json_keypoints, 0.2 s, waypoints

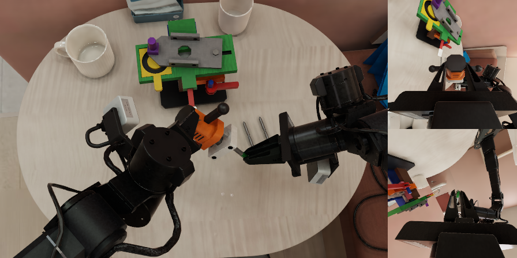R 297 -82 205, -10 88 -46, -90 12 43, 8. L 338 29 285, 71 -37 -60, 24 -67 70, 40. Camera 159 26 910, 26 -1 -97, -6 -100 0
{"right": {"points": [308.4, -188.3, 259.8, 309.0, -84.0, 198.9, 284.4, -80.6, 210.6]}, "left": {"points": [253.6, 73.9, 356.7, 345.6, 9.0, 305.5, 331.1, 49.1, 263.6]}}

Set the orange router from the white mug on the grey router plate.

{"right": {"points": [309.9, -187.8, 262.1, 307.0, -83.3, 202.3, 289.1, -80.8, 210.9]}, "left": {"points": [253.4, 73.6, 356.2, 340.7, 22.5, 290.9, 335.8, 36.0, 276.9]}}
